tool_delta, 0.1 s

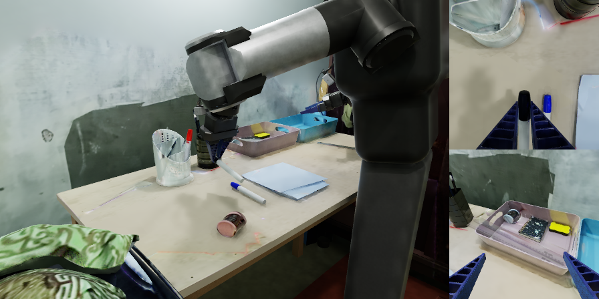R 313 262 1269, -87 32 37, 40 3 92, 103. L -32 332 918, -19 95 23, 79 1 62, 17. Camera 435, 0 32 95, 100 1 0

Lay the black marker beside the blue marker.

L476506516500482502483
